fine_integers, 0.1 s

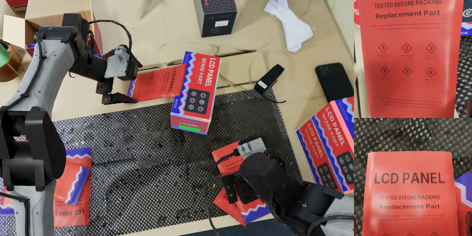R 251 -113 39, 53 19 -83, 33 -94 0, 98. L 494 142 62, -4 -76 -65, -98 16 -14, 98. Camera 108 56 747, 37 -2 -93, -7 -100 0
25146,-11282,3888,-28693,-4882,-8809,9820,49363,14174,6223,15175,-19110,8456,9820

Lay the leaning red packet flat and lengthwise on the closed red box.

25059,-11380,3074,-28718,-4964,-8757,9820,49177,13393,5836,14993,-19000,8528,9820
